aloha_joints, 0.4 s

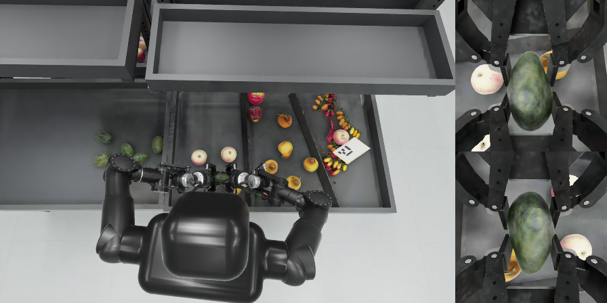R joints 45 -18 9 83 15 -24 -23, 310 -18 178, 17 53 -83, 96 11 27, 48. L joints -62 13 16 -88 -56 25 -9, 307 12 169, 27 -47 -84, -96 -10 -25, 52. Camera 44 -46 1406, 31 2 -95, 11 -99 2
[-1.088, 0.223, 0.282, -1.528, -0.969, 0.428, -0.163, 0.59, 0.791, -0.313, 0.162, 1.453, 0.266, -0.418, -0.409, 0.55]

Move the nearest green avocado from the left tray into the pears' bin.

[-1.089, 0.223, 0.282, -1.528, -0.968, 0.428, -0.162, 0.13, 0.790, -0.314, 0.160, 1.454, 0.266, -0.417, -0.408, 0.67]
